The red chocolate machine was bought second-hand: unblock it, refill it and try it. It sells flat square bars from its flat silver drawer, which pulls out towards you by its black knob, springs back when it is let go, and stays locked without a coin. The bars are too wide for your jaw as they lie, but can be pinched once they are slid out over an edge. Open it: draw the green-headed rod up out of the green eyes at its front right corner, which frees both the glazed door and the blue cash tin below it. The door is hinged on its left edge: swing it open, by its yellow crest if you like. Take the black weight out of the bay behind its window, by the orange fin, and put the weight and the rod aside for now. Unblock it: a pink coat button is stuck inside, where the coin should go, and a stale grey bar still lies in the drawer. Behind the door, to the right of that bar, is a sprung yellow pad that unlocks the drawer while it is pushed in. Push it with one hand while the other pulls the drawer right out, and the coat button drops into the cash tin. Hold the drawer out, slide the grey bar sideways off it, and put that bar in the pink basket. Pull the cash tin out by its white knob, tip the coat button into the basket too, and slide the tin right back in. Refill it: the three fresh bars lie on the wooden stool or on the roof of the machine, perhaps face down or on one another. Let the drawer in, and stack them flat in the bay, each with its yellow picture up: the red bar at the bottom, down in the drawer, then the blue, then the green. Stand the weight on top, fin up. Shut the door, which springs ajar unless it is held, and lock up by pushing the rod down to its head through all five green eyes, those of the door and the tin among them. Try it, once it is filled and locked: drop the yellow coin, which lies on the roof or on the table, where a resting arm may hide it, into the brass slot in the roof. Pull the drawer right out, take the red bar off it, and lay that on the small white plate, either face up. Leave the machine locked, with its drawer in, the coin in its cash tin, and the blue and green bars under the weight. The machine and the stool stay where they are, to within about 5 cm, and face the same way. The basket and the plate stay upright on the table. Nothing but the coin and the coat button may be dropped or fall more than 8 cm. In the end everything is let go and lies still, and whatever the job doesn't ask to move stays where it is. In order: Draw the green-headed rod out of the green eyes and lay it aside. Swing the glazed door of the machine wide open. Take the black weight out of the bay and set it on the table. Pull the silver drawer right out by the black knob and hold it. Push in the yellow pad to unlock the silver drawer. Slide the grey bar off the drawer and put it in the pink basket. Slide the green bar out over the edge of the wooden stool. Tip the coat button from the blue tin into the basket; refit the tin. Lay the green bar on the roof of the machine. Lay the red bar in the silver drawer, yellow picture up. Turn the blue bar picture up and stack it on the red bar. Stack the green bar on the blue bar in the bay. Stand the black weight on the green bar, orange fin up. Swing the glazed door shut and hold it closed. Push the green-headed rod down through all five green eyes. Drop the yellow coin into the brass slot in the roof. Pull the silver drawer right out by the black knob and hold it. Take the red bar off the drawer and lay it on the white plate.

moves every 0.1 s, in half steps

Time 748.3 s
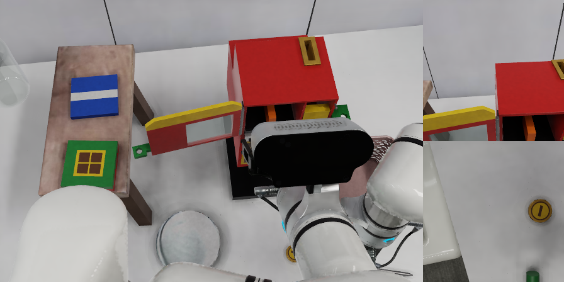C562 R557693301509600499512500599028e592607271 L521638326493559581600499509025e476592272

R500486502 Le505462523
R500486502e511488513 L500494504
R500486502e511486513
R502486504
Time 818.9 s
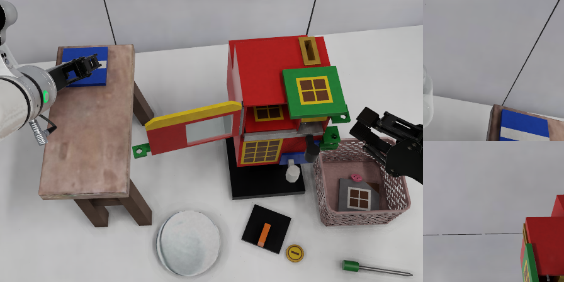C562 R545631327424501565501600500029e633592246 L451646360507569572595473518024e418576257

L510502552496512516500
L499512560495512522500
L506506549498510516500
L512506550496510516500
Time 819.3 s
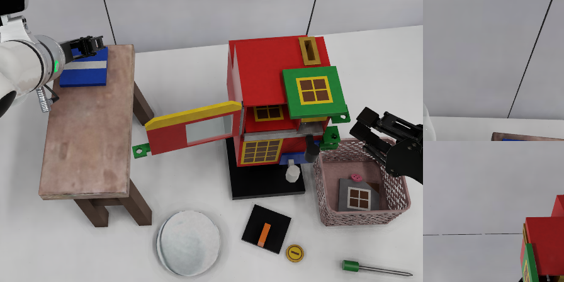C562 R545631327424501565501600500029e633592246 L449648371502572569599487511024e426573267

L501514561493512521500
L508506549496510514500
L522520533503508508500
L513538528509506511500
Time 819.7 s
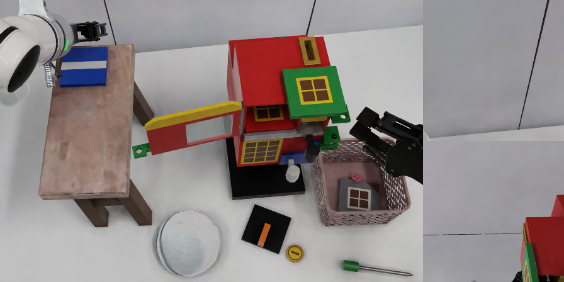C562 R545631327424501565501600500029e633592246 L449651380497572569600499505024e437574274

L513538514505506507500
L514526502
L505512489
L505506478
